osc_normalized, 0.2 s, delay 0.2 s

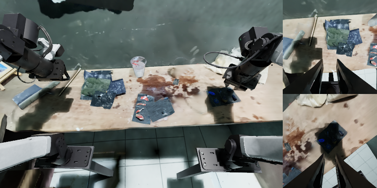R 260 -360 127, 26 -18 -95, -58 -81 -1, 29. L 251 319 191, 40 -1 -91, -1 -100 1, 34. Camera -90 -9 559, 58 4 -81, 2 -100 -3

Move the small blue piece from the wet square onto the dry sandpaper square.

[-0.001, -0.001, -0.003, 0.000, 0.000, 0.000, 0.41, 0.000, 0.000, 0.000, 0.000, 0.000, 0.000, 0.29]
